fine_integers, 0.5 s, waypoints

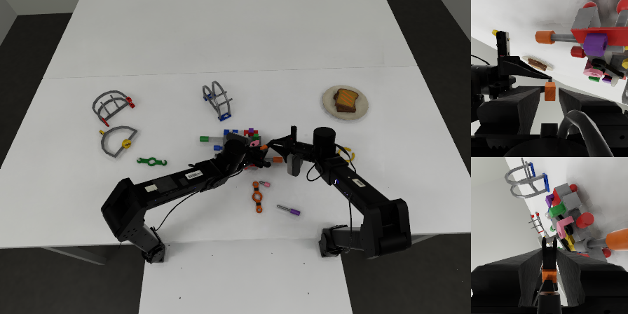R 323 -120 107, 48 83 -30, -43 -8 -90, 17. L 295 -80 119, 58 -70 -42, 60 72 -37, 26. Camera -170 9 908, 49 0 -87, -3 -100 -2
32321,-12024,10714,-17063,7880,-1229,1733,29452,-7987,11896,4823,20469,-8089,2617

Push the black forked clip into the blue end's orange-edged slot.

32313,-12021,10722,-17068,7862,-1253,0,29578,-7951,11943,4806,20394,-8054,0
